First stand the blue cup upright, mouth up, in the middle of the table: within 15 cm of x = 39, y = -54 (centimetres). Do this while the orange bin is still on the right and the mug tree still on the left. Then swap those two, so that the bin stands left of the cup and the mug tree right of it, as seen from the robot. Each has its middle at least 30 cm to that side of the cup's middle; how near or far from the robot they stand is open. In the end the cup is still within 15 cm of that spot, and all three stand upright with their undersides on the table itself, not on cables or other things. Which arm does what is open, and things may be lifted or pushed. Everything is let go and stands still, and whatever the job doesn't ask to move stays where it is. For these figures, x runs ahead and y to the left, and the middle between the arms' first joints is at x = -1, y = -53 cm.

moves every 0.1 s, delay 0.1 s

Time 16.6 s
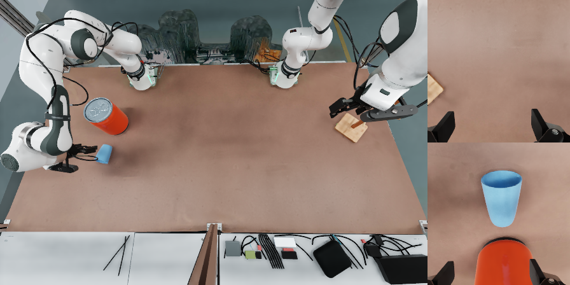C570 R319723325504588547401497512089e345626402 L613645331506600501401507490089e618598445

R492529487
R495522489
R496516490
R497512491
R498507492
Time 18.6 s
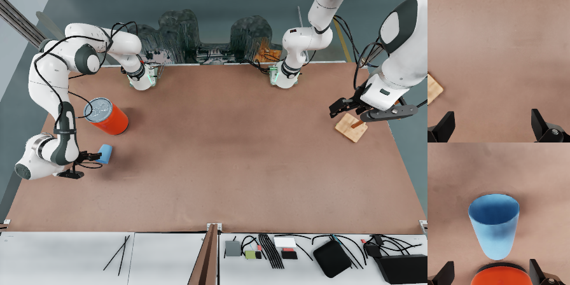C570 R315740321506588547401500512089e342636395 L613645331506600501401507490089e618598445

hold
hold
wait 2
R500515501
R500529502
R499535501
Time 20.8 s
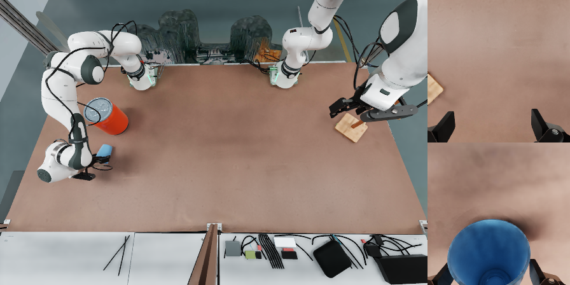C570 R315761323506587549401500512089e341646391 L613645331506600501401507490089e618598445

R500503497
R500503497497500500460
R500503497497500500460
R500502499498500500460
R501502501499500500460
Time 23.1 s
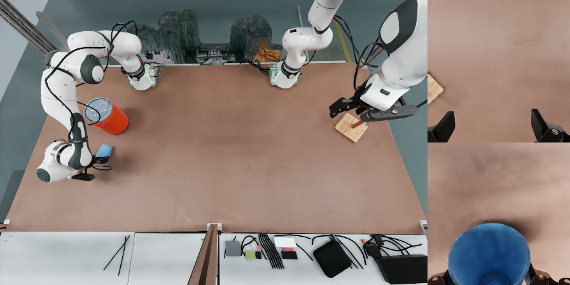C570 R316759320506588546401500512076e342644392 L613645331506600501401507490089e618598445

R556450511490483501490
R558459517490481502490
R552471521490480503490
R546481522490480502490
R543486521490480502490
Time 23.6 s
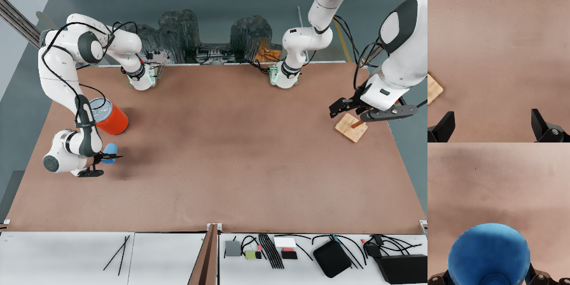C570 R336747319500594533400503493076e351627401 L613645331506600501401507490089e618598445

R542488520490480501490
R543488518489480501490
R544488516489480500490
R544487515489480499490
R544487515489480499490
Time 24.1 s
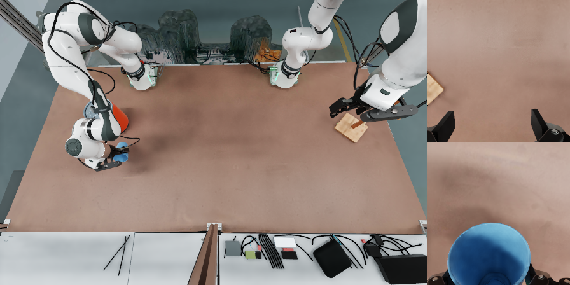C570 R354746321497598518405503470076e356616410 L613645331506600501401507490089e618598445

R543488514489480498490
R543488514489480498490
R544488514489480497490
R545488513489481496490
R546487513489481495490
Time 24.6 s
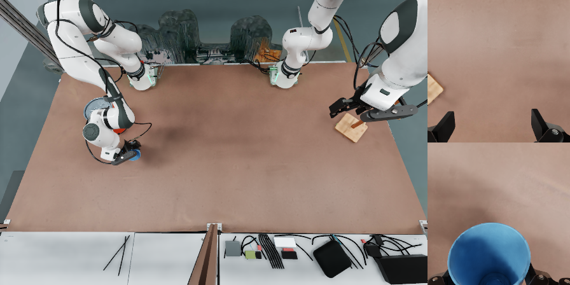C570 R372746323500600503415502448076e359611417 L613645331506600501401507490089e618598445

R548487513490481494490
R549487513490481493490
R549487513491482493490
R548486512491482492490
R547486512491482491490
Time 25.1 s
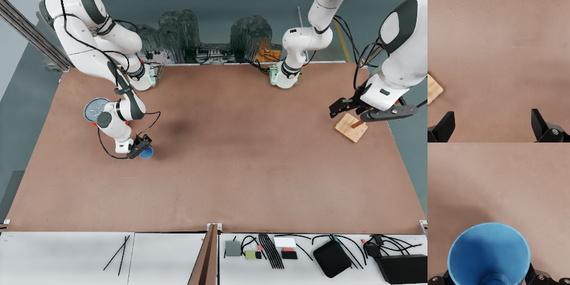C570 R391745325511599491429501429076e361608422 L613645331506600501401507490089e618598445

R547486511491481491490
R546486511492481491490
R546486510493482490490
R547486510493482490490
R547487508493482489490
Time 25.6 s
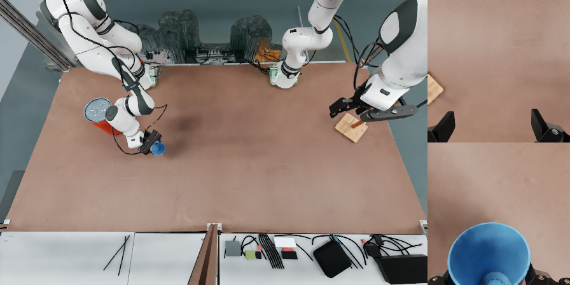C570 R409743328527595485448501415076e362607423 L613645331506600501401507490089e618598445

R549489508494481489490
R550491506494481488490
R552493504495481487490
R554495502496482486490
R556494500497482485490
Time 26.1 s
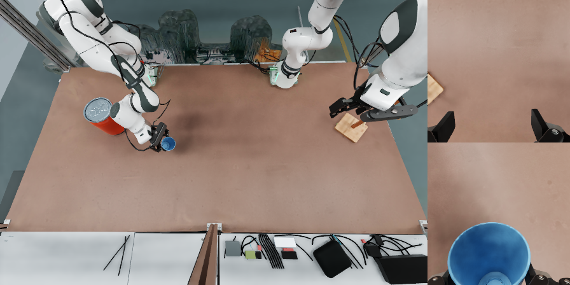C570 R424739332541590485467499406076e360607423 L613645331506600501401507490089e618598445

R559493497497482484490
R561492497498481483490
R561492497500481482490
R562491499501481481490
R562490499502481481490
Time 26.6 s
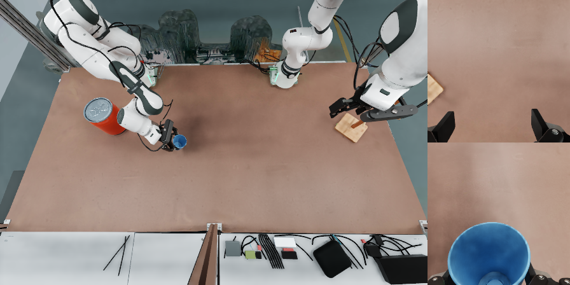C570 R443739335558581494491498400076e355613414 L613645331506600501401507490089e618598445

R562489499502481480490
R562488499503480480490
R562488499503480480490
R561491499503482483490
R561494499503484485490
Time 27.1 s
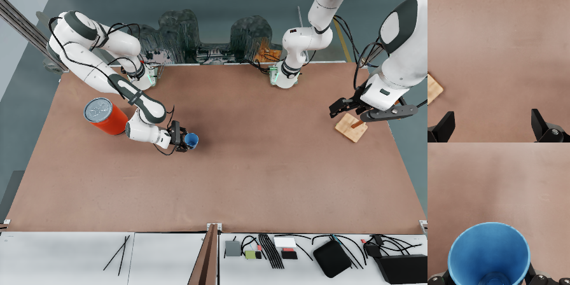C570 R462737337573568510514500401076e353624403 L613645331506600501401507490089e618598445

R562496500503485487490
R562500501503489491490
R560503501502492494490
R556507501501495496490
R546515501501496498490
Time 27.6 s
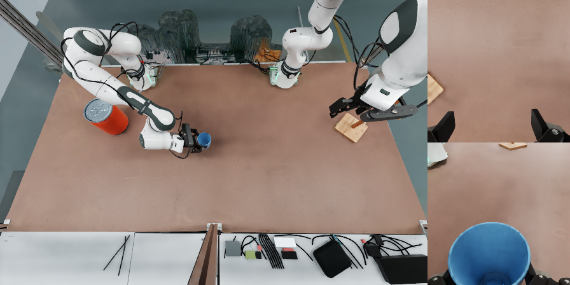C570 R482737339579558521526500403076e357636394 L613645331506600501401507490089e618598445

R536520498
R527523496
R520519495
R514517494
R510514495
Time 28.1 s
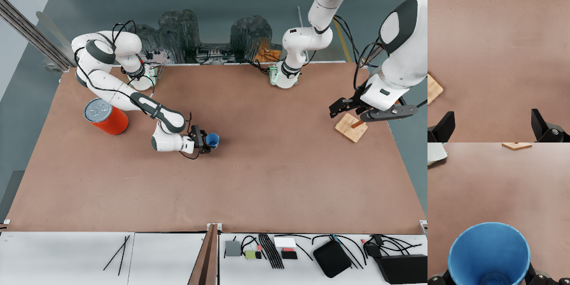C570 R492744340579557523528500404076e364644391 L613645331506600501401507490089e618598445

R508512495
R508510496
R508509497
R508509497
R508509497
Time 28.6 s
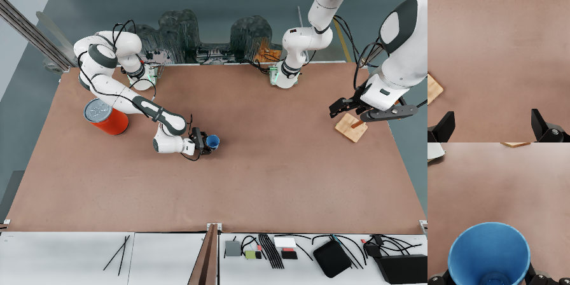C570 R492748339579557523527501404076e365648389 L613645331506600501401507490089e618598445

R508507497
R508506498
R508506498
R508504498
R508503498
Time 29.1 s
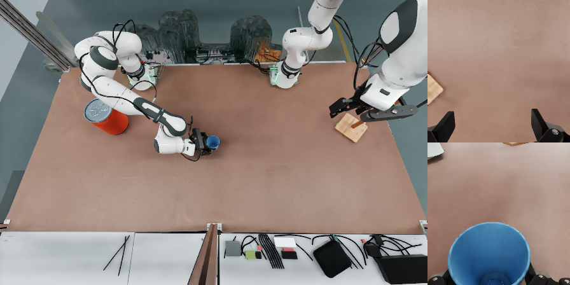C570 R492751339579557523527501404076e366649389 L613645331506600501401507490089e618598445

R508502497
R508501498
R507501498
R505501499
R503501500
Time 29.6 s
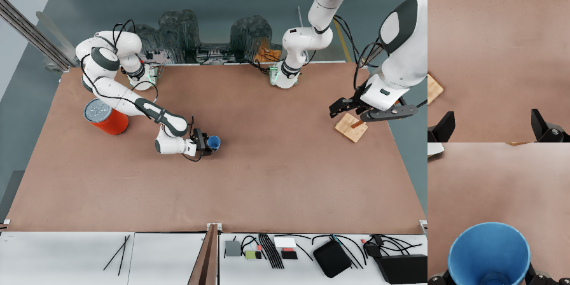C570 R493751339579557523528499404076e366650388 L613645331506600501401507490089e618598445

hold
hold
R499501502
R499501502
R499501502
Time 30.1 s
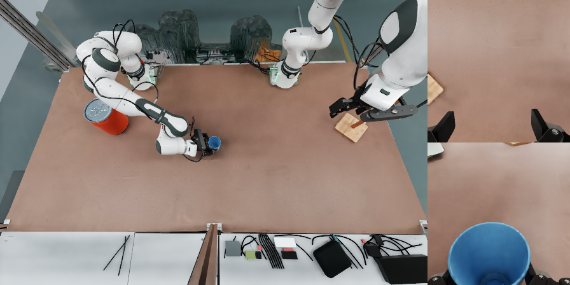C570 R494751338579557523528499404076e367651388 L613645331506600501401507490089e618598445

R498501501501500500514
R498500501501500500514
R498499501501500500514
R497499500500500500510
R486488496
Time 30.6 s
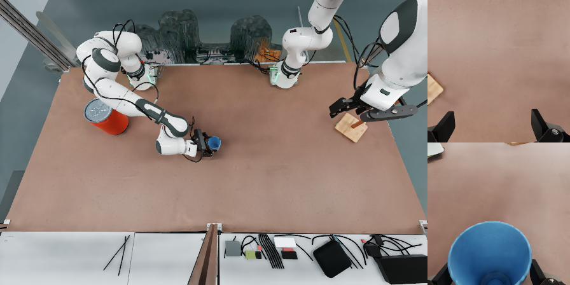C570 R494752338579557523528500404089e367651388 L613645331506600501401507490089e618598445

R474477492
R469472490
R459467492 L500500500500500501500
R452466497
R449467502
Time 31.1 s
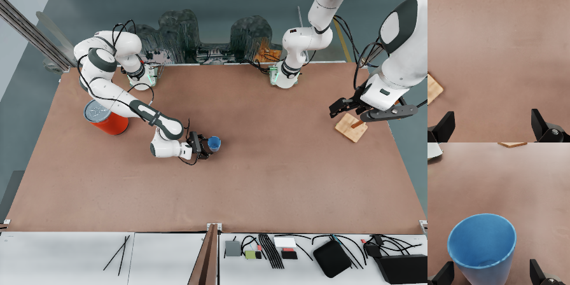C570 R489749334580556523527501404089e363651388 L613645331506600501401507490089e618598445

R445473508499498502500
R443479512498499503500
R442483515498499503500
R442487517498499503500
R441488517498499503500
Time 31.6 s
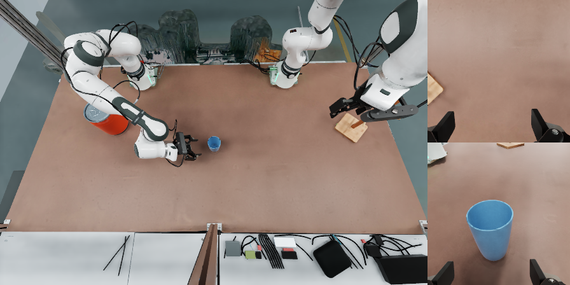C570 R472743331580556522526502403089e352643391 L613645331506600501401506490089e618598445

R442489517498500503500
R442490516498500503500
R443490516498500503500 L500500500500500501500
R443490516498500503500
R443491516497501502500
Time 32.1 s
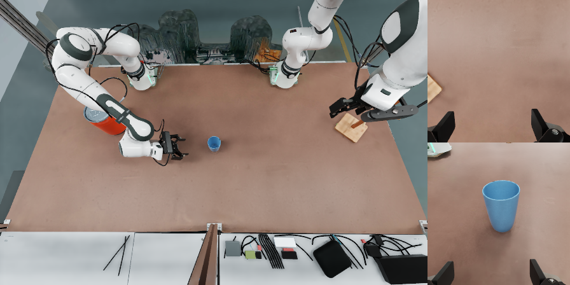C570 R451743331579558521525502403089e341637395 L613645331505600502401505490089e618598445

R443491516497501502500
R444492516498501502500
R445492515498501503500
R445492514498501503500 L500500500500501501500
R445493514498501503500
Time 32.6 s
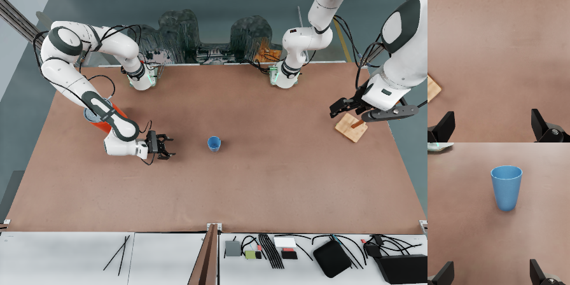C570 R432744331579559519522501403089e332633401 L613645331505600502401505490089e619598445

R444494514498501504500
R442495513498501504500
R443496513498500504500
R443496512499500504500
R443496511499500504500
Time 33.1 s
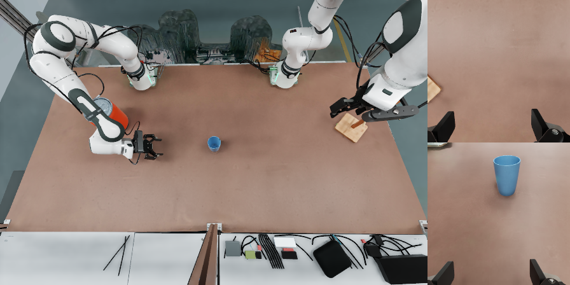C570 R416744331579559516520501402089e326630405 L613645331504600502401504491089e619598445

R443496511498500505500
R444495509498500504500
R444494508498500504500 L499500500499500501500
R445494507498501504500
R445493505498501504500 L505500502498501501500
